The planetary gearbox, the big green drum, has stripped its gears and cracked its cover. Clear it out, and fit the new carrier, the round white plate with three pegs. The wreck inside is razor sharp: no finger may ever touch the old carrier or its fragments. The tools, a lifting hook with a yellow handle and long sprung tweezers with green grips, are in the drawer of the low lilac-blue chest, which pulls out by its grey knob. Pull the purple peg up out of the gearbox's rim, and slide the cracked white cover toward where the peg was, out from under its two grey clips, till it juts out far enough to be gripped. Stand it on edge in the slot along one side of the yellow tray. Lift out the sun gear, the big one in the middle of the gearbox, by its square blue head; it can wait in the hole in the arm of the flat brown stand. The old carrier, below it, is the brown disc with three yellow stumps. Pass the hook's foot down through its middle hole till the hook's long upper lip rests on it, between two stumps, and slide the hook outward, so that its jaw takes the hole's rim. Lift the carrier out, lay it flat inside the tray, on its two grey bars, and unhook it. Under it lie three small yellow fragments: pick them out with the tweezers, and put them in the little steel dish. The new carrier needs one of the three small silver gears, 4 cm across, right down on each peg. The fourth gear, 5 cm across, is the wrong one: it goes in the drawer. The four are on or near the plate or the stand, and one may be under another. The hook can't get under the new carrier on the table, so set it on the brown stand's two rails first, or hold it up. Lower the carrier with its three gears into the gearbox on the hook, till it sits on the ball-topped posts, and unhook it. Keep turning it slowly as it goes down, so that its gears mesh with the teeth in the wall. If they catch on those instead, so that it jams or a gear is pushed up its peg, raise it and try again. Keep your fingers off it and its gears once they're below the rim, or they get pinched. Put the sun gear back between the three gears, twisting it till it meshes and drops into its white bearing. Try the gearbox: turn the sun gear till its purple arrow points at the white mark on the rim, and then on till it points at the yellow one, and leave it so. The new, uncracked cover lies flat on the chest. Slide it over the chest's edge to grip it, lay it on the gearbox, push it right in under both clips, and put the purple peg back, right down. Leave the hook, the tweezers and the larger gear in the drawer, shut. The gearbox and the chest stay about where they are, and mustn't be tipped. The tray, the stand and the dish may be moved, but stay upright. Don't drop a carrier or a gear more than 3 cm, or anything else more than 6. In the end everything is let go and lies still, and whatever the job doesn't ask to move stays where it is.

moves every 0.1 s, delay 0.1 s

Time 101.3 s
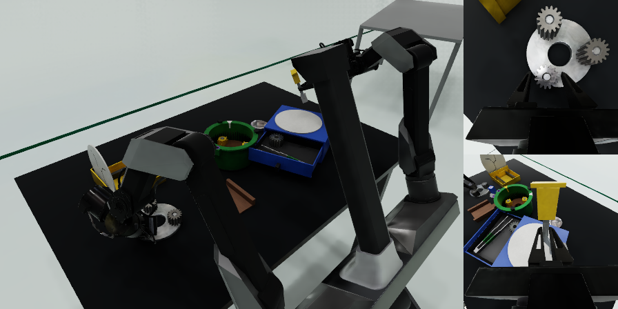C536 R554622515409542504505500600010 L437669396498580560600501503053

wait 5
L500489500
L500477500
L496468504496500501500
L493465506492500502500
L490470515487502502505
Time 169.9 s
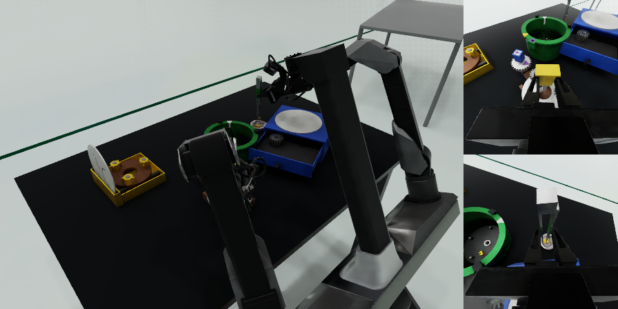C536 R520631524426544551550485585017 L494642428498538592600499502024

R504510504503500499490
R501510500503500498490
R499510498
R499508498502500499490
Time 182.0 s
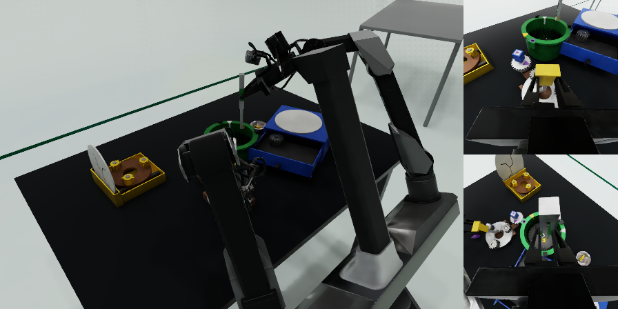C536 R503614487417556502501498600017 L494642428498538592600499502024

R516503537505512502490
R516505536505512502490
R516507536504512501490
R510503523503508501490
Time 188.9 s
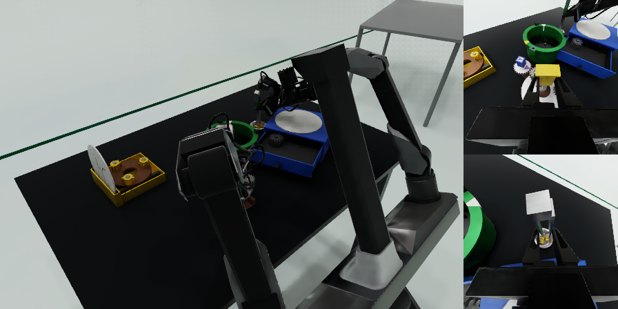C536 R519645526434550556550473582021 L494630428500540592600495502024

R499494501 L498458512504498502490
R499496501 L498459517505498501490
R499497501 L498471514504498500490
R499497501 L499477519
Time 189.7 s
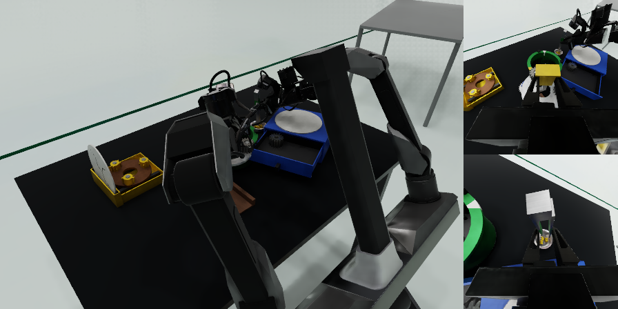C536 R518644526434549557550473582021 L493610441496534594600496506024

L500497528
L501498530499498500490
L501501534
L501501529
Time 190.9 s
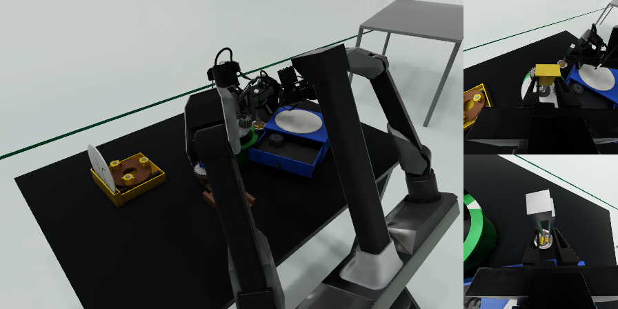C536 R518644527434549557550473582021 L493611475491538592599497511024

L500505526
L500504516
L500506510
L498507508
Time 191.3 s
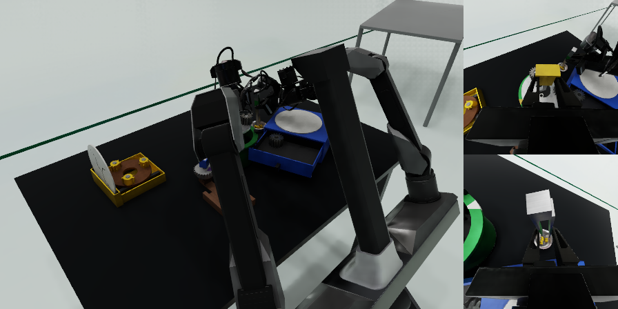C536 R518644527434549557550473582021 L494614482490539592599496512024

L497506509
L497503506501498500490
L497501503
L497501501
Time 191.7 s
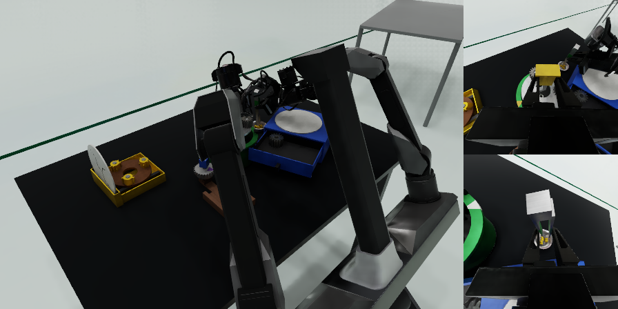C536 R518644527434549557550473582021 L495617484490539591599496513024

L496503500
L496505500
L497505500
L498502500
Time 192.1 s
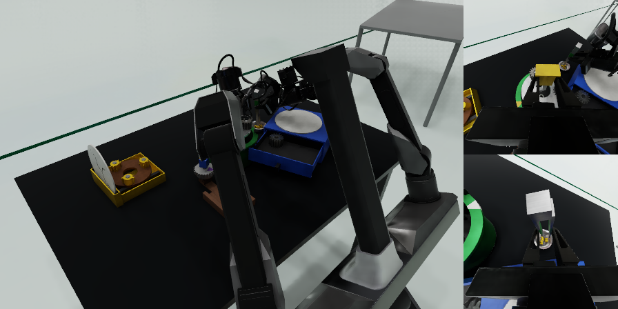C536 R518644527434549557550473582021 L494620484489539591599496513024

L498498500
L497495499
L497494499
L497494499
L497494500
L497494500
L497495499
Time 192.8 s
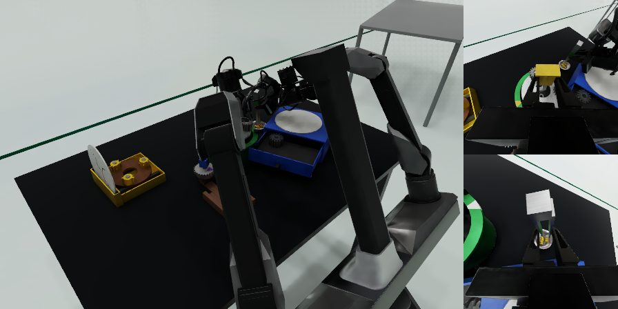C536 R518644527434549557550473582021 L494620484489539591599496513024

L497496500
L498498500
hold
hold
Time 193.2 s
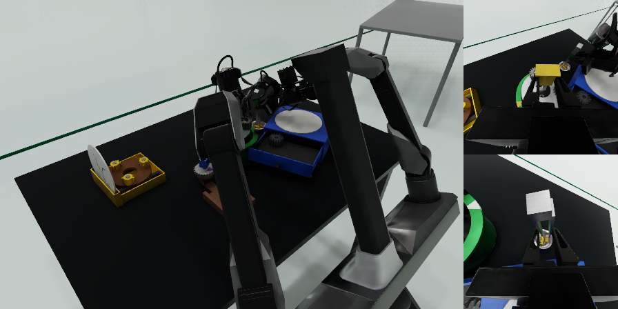C536 R518644527434549557550473582021 L494619484489538592599496514024

hold
R499494498500500500493
R499487496500500500493
R500478500498500502494
R502474505496500504500
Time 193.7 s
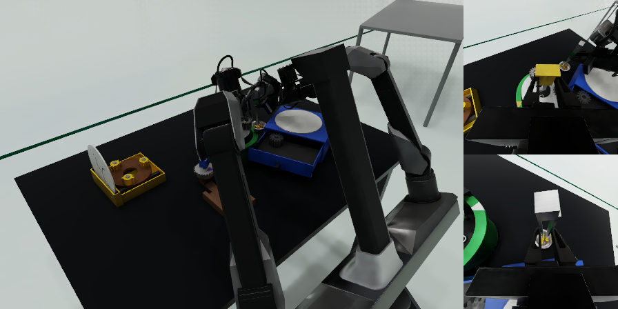C536 R518640526434550556550474583016 L494619484489538592599496514024

R505470507494500505500
R509468507492501505500
R509469493493501501500
R509470480495500496500
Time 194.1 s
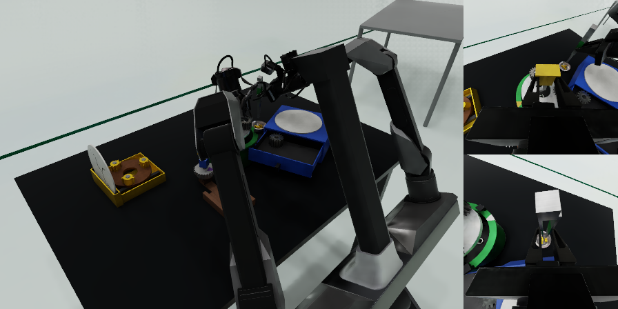C536 R521630527433554551552485584016 L494619484489538592599496514024

R505479479496499497500
R505480478496499497500
R508484472495500495500
R507481466494499495500
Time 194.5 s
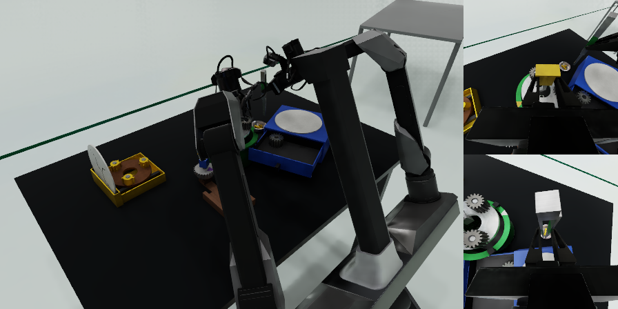C536 R524624516437562546550487586016 L494619484489538592599496514024

R505485479497499497500
R505488478497499497500
R508492471495500494500
R507490463493498494500
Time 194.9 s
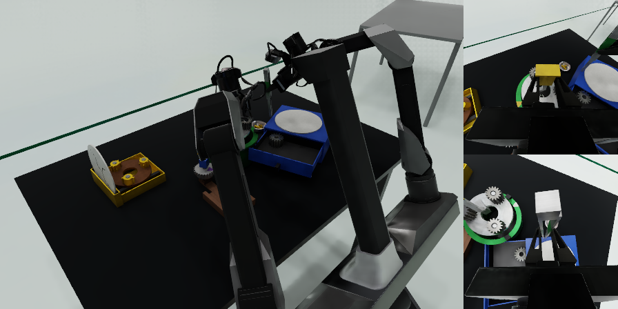C536 R527620506441569542548489587016 L494619484489538592599496514024

R504491477496499497500
R504494477496499497500
R507498469495500494500
R507498462494498493500
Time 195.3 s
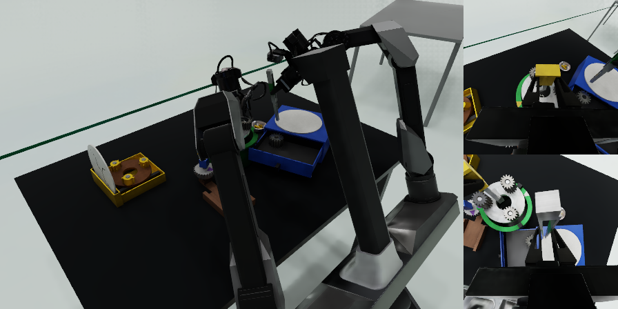C536 R530617495446576537548491587016 L494619484489538592599496514024

R503499476496498496500
R503502476496498495500
R506507469495499492500
R506508461494498492500
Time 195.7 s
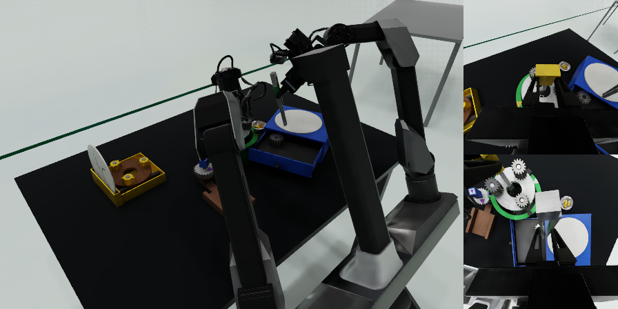C536 R533616484451582531547494588016 L494619484489538592599496514024

R503507475496498494500
R503509475496498494500 L501502499
R505512469495499493500 L501504499499500500490
R505515464495497491500 L501506499
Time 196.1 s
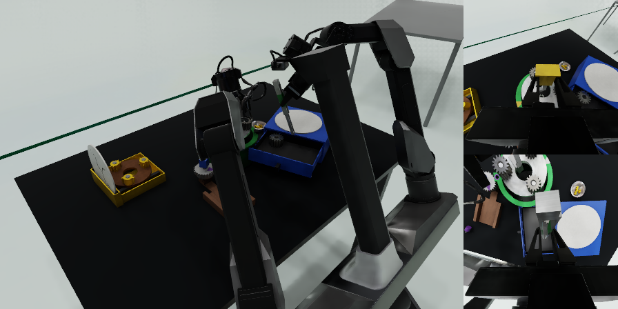C536 R536618473458587525546497589016 L494620484489538592599496514024

R502512476497498493500 L501504499
R501512481497498494500 L501505499
R502514482497499494500 L500505500
R503514482497499494500 L500504500
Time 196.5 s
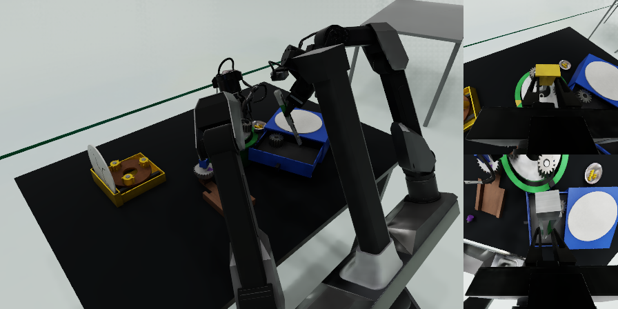C536 R537622465464591520545498589016 L494621484489539591599496514024

R502512485498499495500 L500503500
R501512491498499495500 L501503500
R500512495498499495500 L500503500
R500512497498499495500 L500503500
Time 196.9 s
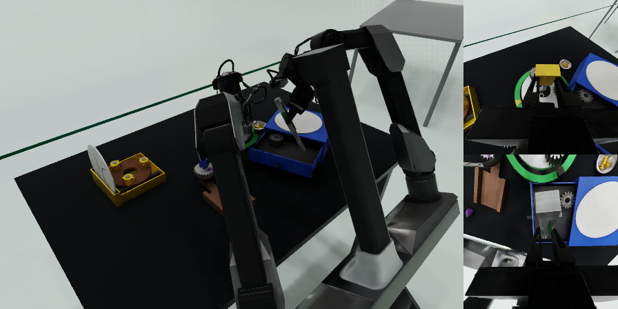C536 R538626462469594517544499590016 L494622484488539591599496514024

R500512498498500495500 L500503500
R500511498499500495500 L501502500
R500511498499500496500 L501502500
R500510498499500496500 L501502500
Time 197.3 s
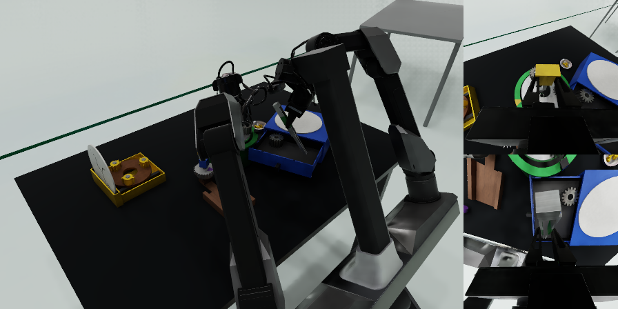C536 R538629461474595514544498590016 L494623484488539591599496514024

R500507499
R500506498
R500504499
R500503499
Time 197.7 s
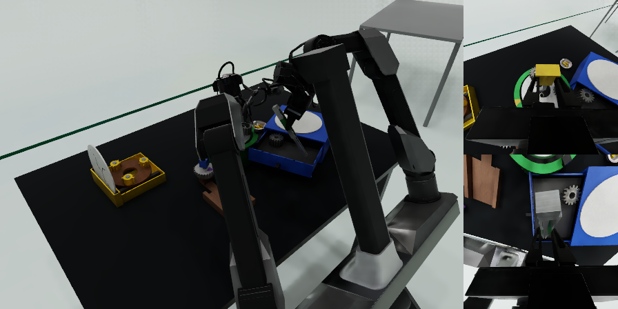C536 R538630461475596514544498590016 L494624484489539591599496514024

R500503499
R500503499
R500502499
hold
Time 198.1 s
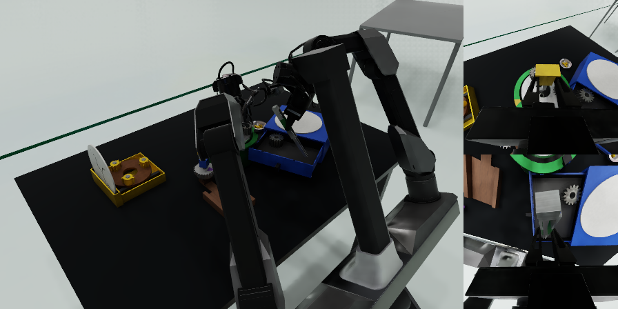C536 R538630461476596514544498590016 L494624484489539591599496514024

hold
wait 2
R503507499499500500500
R506514498498500501500
R510516498
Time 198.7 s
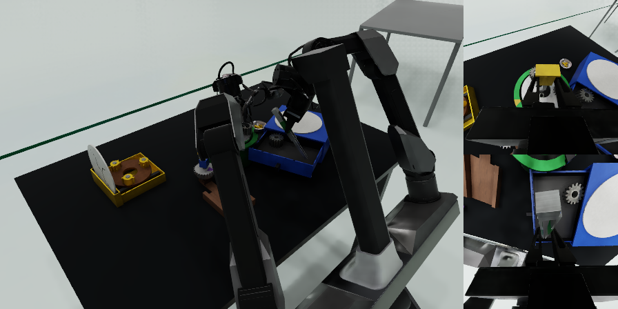C536 R539634460477596513544499590016 L494624484489539591599496514024

R511512499
R509509498
R509508498
R501508501
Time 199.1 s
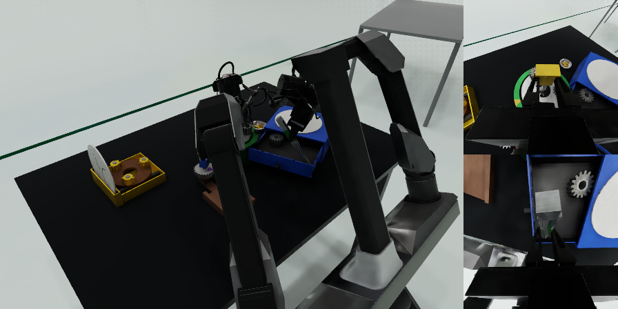C536 R542639458477596513544499590016 L494624484489539591599496514024

R494509505
R488513507
R486517507
R486520506
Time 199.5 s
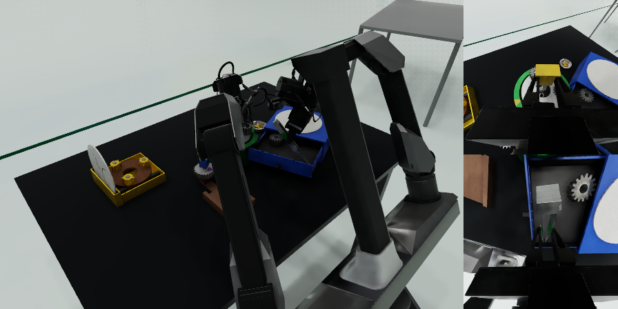C536 R538643461475596512545500589016 L494624484489539591599496514024

R488521506
R490522505 L500503500501502498490
R491523504 L500506499501504498490
R493522503 L499508499500504499490
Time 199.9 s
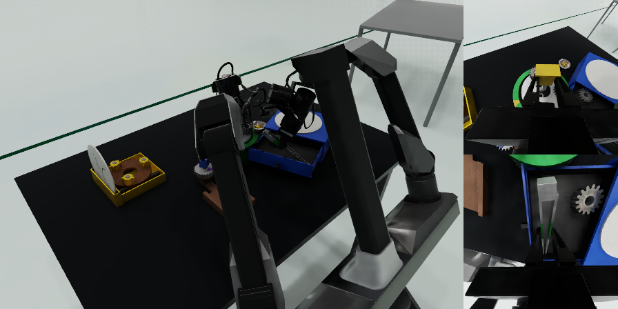C536 R534651463475596513545500589016 L495625484493538592599494510024

R495519502 L498508499500503500490
R496516501 L498506499
R498510501 L499505499499501501490
R499508501 L500506499499502501490
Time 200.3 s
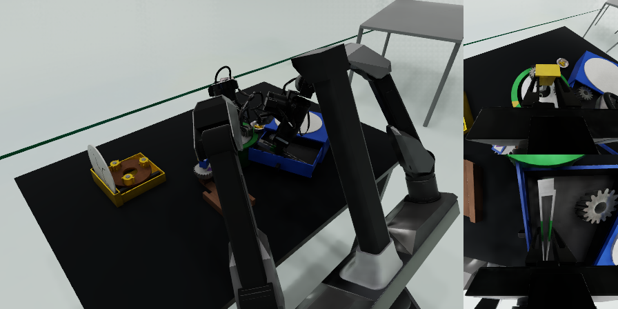C536 R532657464476596513545500589016 L494626484495537593599492508024

R499507501 L500507499
R498508501 L500508499498502501490
R498509500 L500509499498502501490
R498509500 L500510499498502501490
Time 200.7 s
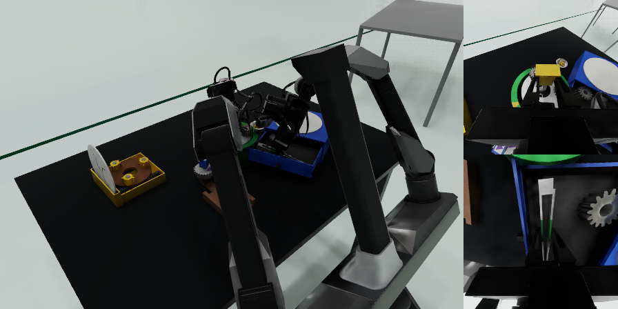C536 R532659464475596513545500589016 L494626484498536593600492506024

R499509500 L500511499498502501490
R500505501 L500510499497501501490
R500502501 L500510499497500501490
L500509499497500501490
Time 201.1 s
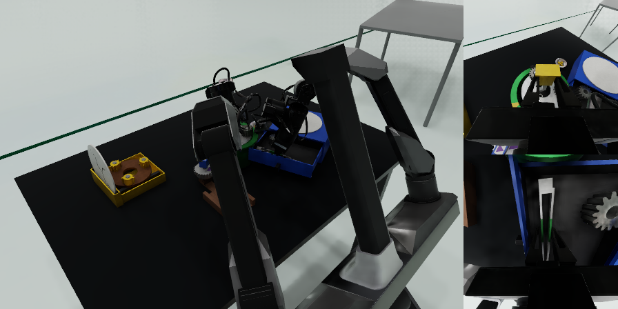C536 R532661464475596513545500589016 L494626484499536593600492504024

L500509499497500501490
L500509499497500501490
L500508499
L500506499
L499503500
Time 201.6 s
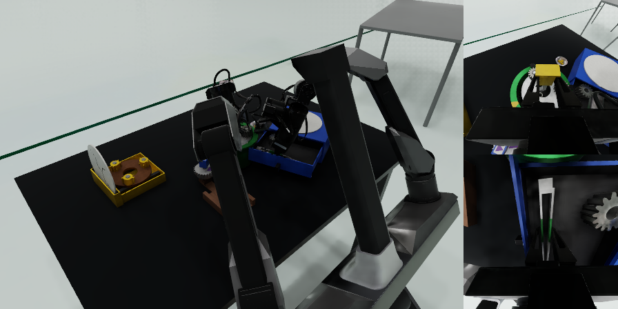C536 R531661464475596512544500590016 L494628484499537593600493504024

L500502500
L501495501
L501490501503500500490
L500490501
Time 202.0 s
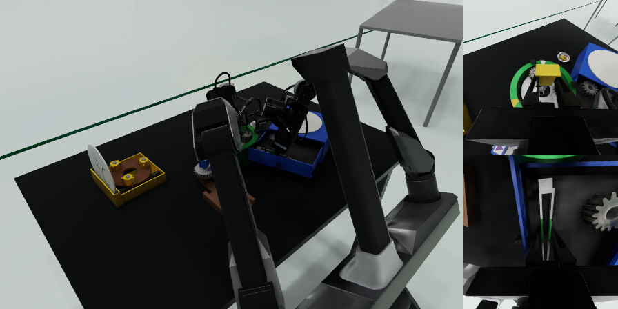C536 R531661464475596512544500590016 L494631483498540592600494504024

L501492500
L501495500
L501498500
hold
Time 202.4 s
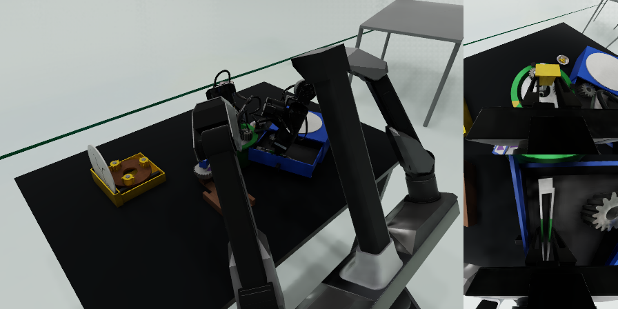C536 R531661464475596512544500590016 L494629483498538592600494504024

hold
hold
R500501499499500500513 L501503501500504500490
R500501500499500500513 L502507502499507501490
R500501499499500500507 L500509501498508501490
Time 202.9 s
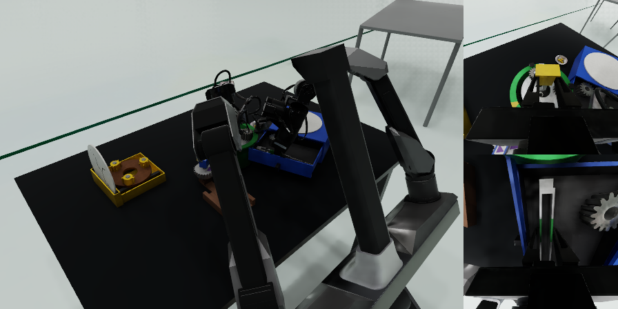C536 R532661465475596512545500589027 L495629484503537593600494499024

R500501498 L500511501498509501490
R500501498 L500511501498509501490
R500501498 L500511501498509500490
R500501498 L499510501499509500490
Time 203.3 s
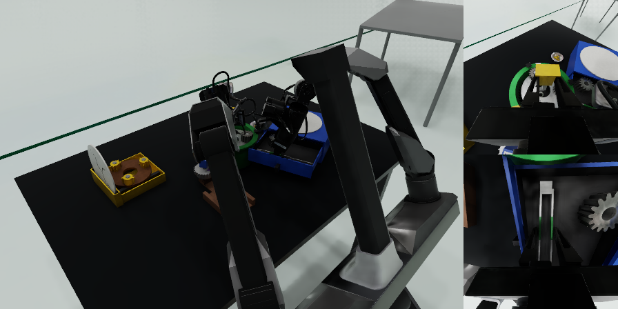C536 R531661465475596512545500589027 L495631484515538591599495487024

R500501498 L500510500499509500490
R500501498 L500511500498509500490
R500501498 L499511500498509500490
R501501498 L499511500498509500490
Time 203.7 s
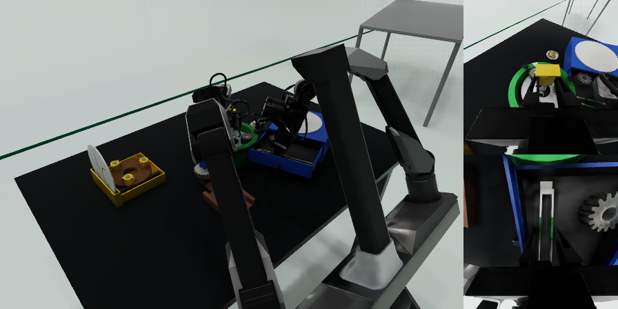C536 R531661465475596512545501589027 L495632484526537589596495474024

R501501498 L499511500498510501490
R501501498 L500511500498510500490
L500512500498509500490
L501513500498510500490
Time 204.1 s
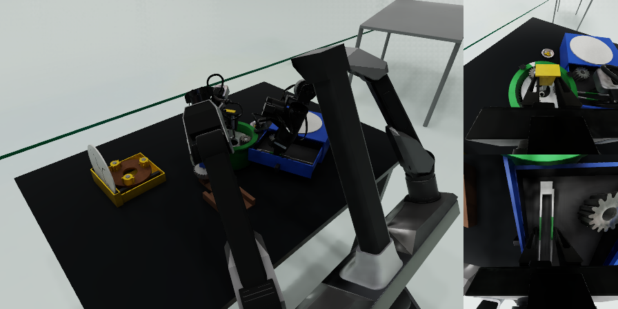C536 R531661465474596512545501589027 L495633484537537585592496462024

L501513500497510499490
R501501498 L501513500497506499490
L502512500497502499490
L502512499
